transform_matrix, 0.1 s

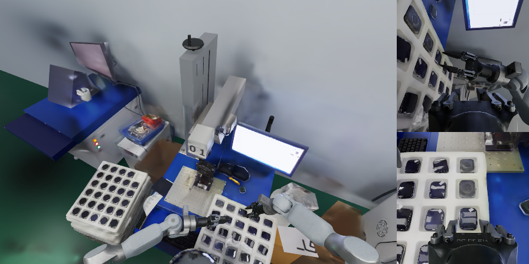R 467 -254 61, 19 48 -86, 94 -35 1, 44. L 384 -143 159, 20 -96 -18, 4 -17 98, 32. Camera -40 -18 1295, 68 4 -73, 5 -100 -1
right matrix: 0.289 0.938 0.191 0.467 0.805 -0.347 0.482 -0.254 0.518 0.014 -0.855 0.061; gripper: 0.044
left matrix: 0.978 0.041 0.205 0.384 0.209 -0.171 -0.963 -0.143 -0.005 0.984 -0.176 0.159; gripper: 0.032

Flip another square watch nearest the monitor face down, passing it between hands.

right matrix: 0.292 0.937 0.192 0.467 0.804 -0.349 0.481 -0.254 0.518 0.014 -0.855 0.050; gripper: 0.043
left matrix: 0.978 0.040 0.205 0.384 0.208 -0.172 -0.963 -0.143 -0.003 0.984 -0.176 0.159; gripper: 0.033
